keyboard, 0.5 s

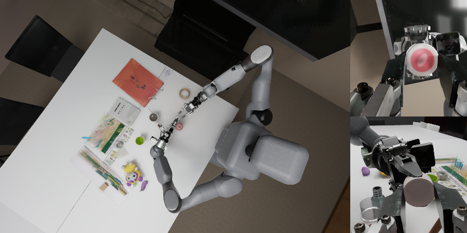R 23 960 63, -75 10 -65, -66 -14 74, 29. L 15 962 56, 52 -14 84, 9 -97 -22, 29. Camera 1218, 0 100 7, 100 0 0

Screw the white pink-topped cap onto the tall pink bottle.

R> z59 L> x9
